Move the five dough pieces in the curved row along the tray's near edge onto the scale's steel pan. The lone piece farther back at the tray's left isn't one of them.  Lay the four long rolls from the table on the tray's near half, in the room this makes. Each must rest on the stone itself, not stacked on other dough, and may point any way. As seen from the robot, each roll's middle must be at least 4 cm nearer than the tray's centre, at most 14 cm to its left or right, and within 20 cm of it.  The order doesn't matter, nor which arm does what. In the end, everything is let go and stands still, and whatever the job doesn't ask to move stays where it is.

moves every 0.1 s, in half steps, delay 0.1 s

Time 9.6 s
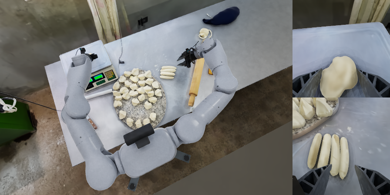C574 R554739384436577503504500600035e593667309 L394732395481574564596500528052e417660280

hold
hold
hold
hold
R483516504 L500500500500500500530
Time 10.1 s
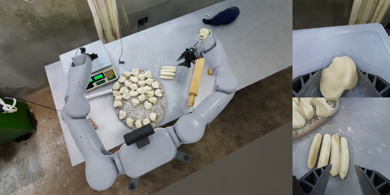C574 R554739384436577503504500600035e593668309 L394732395481574564596500528052e417660280

R467532510 L500498500500500500530
R452546510 L504476495500500500522
R445554511498500499500 L508454491500500500505
R454558506 L528434471500508500500
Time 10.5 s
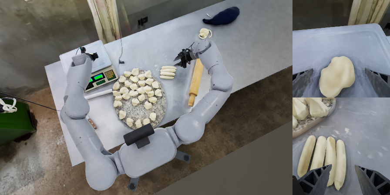C574 R548745387436576504505499600035e590670312 L395729395481574564596500528081e416657278

R469560502 L548430449500514500500e463400449
R487550499 L572454424500526500500e456402435
R495540496 L583484407498536504500
R501522498 L594508399498540499500
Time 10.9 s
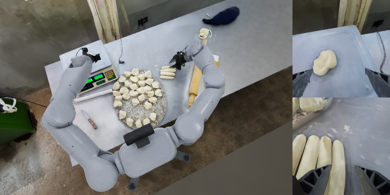C574 R542755388436576503505499600035e585674316 L407719384490574567599500514081e409641269

R501510498 L597510400498542499500
R500504504 L594514399498544499500
R502502512 L595514399500546500500e464490443
R501502518 L594516399498548499500e466498446
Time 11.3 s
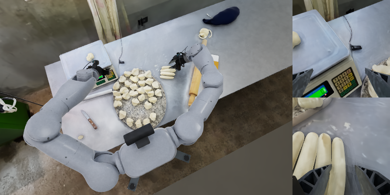C574 R542757388436576503504500600035e583675317 L427722364511574566598501482081e402633257

R501502522 L599512401499550497500
R501502513 L594512403501548498500
R499502506 L595514401498550499500
R500500496 L595514399498550499500
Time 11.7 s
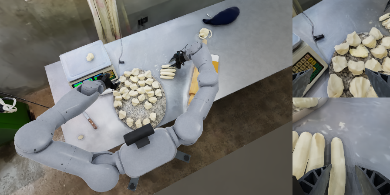C574 R542757391436577503504500600035e579677319 L447725344535574557585500448081e397632249

R498500488 L594514403500550500500e489506484
R500500489 L595516401500550500500e490510493
R504498495 L596514402499548497500
L597514400499548497500
